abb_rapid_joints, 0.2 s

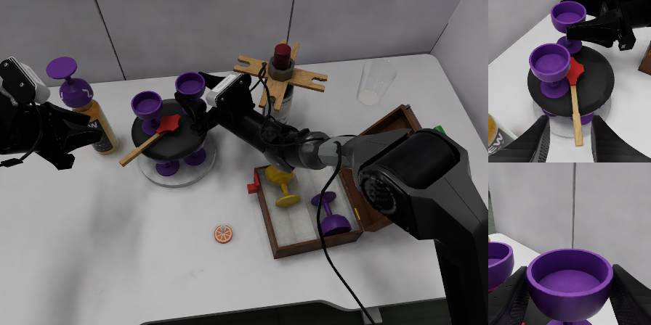R joints 30 134 -78 -20 -49 12, 503 48 164, 70 72 -1, 72 -70 1, 55. L joints 8 90 -61 -60 54 97, 385 210 223, 45 -62 -64, -81 -59 0, 29. Camera 17 1 694, 51 -5 -86, -10 -99 0
T_ROB_R: MoveAbsJ [30.2,134.4,-78.3,-19.7,-49.2,12.2], vmax, fine, tool0;
T_ROB_R: g_MoveTo 55.5;
T_ROB_L: MoveAbsJ [7.8,89.9,-61.5,-60.0,53.7,97.2], vmax, fine, tool0;
T_ROB_L: g_MoveTo 29.0;

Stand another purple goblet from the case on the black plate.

T_ROB_R: MoveAbsJ [30.3,134.4,-78.2,-19.6,-49.5,12.4], vmax, fine, tool0;
T_ROB_R: g_MoveTo 44.7;
T_ROB_L: g_MoveTo 30.2;
